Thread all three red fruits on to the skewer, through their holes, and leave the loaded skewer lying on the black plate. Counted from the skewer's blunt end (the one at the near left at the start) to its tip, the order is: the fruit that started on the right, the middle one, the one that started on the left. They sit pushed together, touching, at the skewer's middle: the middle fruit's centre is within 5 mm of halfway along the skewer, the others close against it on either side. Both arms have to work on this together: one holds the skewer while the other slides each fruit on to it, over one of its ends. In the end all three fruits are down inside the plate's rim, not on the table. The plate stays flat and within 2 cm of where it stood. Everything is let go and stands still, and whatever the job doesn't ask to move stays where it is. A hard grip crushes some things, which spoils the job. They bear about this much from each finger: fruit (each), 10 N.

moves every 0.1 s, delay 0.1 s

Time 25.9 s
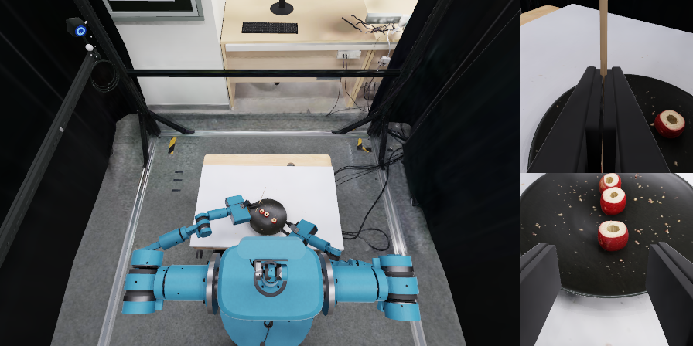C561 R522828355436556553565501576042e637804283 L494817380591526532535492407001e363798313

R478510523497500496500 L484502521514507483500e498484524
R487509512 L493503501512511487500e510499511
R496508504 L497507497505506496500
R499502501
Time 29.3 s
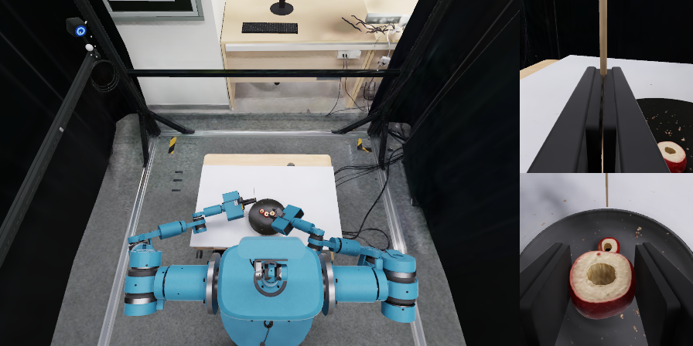C561 R507814368440562550564500577029e617801312 L490818386597501525525501403001e360789324

R477436513e453482540
R477436513e450478538
R477437511
R478437512
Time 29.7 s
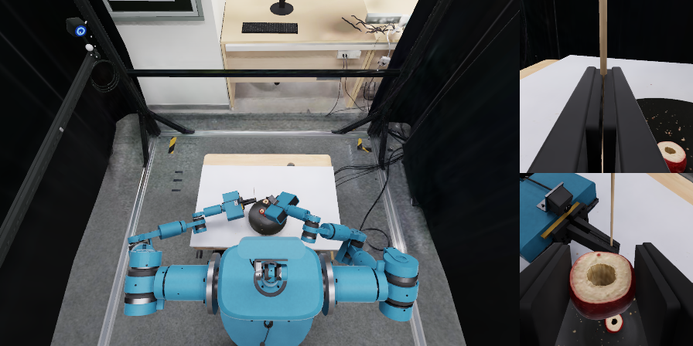C561 R499789373440562550564500577029e599792329 L490818386597501525525501403001e360789324

R481446510
R484455508
R495478508
R503497509
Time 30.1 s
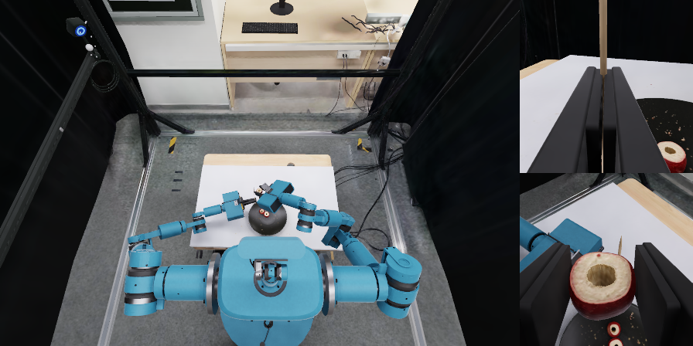C561 R492769377439561551564500577029e587780342 L490818386597501525525501403001e360789324

R507505508
R506504506
R503502503e507497504
Re504496504
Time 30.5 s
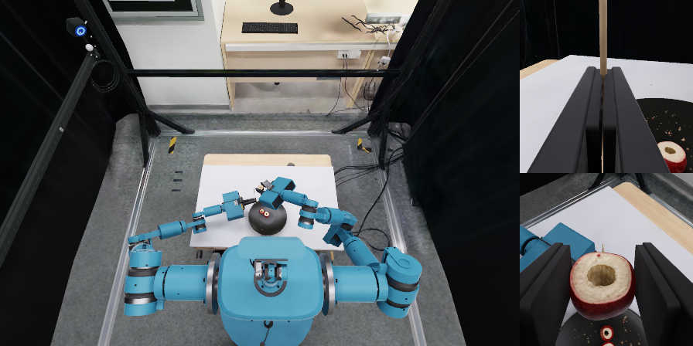C561 R494769380439561551564500577029e589779343 L490818386597501525525501403001e360789324

hold
hold
hold
hold
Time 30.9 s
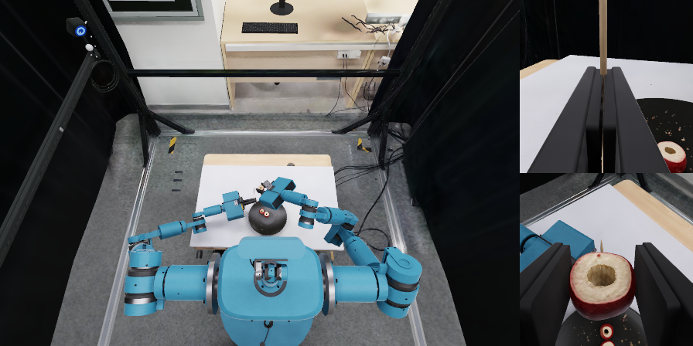C561 R494770380439561551564500577029e590779344 L490818386597501525525501403001e360789324

hold
hold
hold
R489502505
